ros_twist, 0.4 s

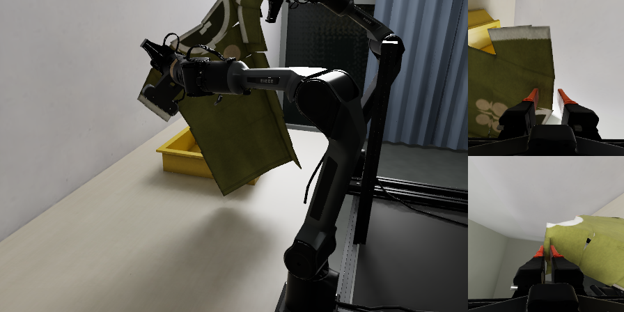R 243 -64 573, 56 83 -1, 14 -11 -98, 12. L 403 84 412, 71 -70 -6, 55 51 66, 37. Camera -83 925 596, 32 -86 -40, -94 -35 1

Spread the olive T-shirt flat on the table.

right_twist: {linear: {x: 0.000, y: 0.000, z: 0.000}, angular: {x: 0.00, y: 0.00, z: 0.00}}
right_gripper: {position: 0.000}
left_twist: {linear: {x: 0.037, y: -0.034, z: 0.003}, angular: {x: 0.01, y: 0.00, z: 0.01}}
left_gripper: {position: 0.000}
